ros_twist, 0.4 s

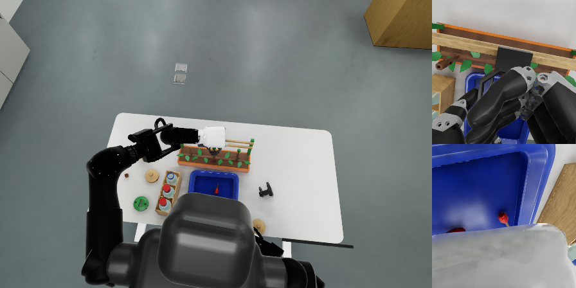R 244 29 54, 54 35 -77, -1 91 41, 34, tips -37 130 190, -36 185 197, -41 131 146, -61 134 136, -82 139 129. L 471 -3 200, -3 1 -100, 15 -99 -1, 64, tips 51 98 185, 53 194 195, 56 125 144, 76 130 135, 97 134 126. Camera -5 -34 1180, 44 2 -90, 8 -100 2

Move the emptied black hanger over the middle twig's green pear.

right_twist: {linear: {x: 0.000, y: 0.000, z: 0.000}, angular: {x: 0.00, y: 0.00, z: 0.00}}
right_gripper: {position: 0.039}
right_thumb: {thumb_x: 0.000, thumb_y: -0.002, thumb_z: 0.001}
right_index: {index_x: 0.000, index_y: 0.000, index_z: 0.000}
right_middle: {middle_x: 0.000, middle_y: 0.000, middle_z: 0.000}
right_ring: {ring_x: 0.000, ring_y: 0.000, ring_z: 0.000}
right_little: {little_x: 0.000, little_y: 0.000, little_z: 0.000}
left_twist: {linear: {x: -0.001, y: 0.000, z: -0.029}, angular: {x: 0.00, y: 0.00, z: 0.00}}
left_gripper: {position: 0.020}
left_thumb: {thumb_x: 0.000, thumb_y: 0.000, thumb_z: 0.000}
left_index: {index_x: 0.000, index_y: 0.000, index_z: 0.000}
left_middle: {middle_x: 0.000, middle_y: 0.000, middle_z: 0.000}
left_ring: {ring_x: 0.000, ring_y: 0.000, ring_z: 0.000}
left_little: {little_x: 0.000, little_y: 0.000, little_z: 0.000}
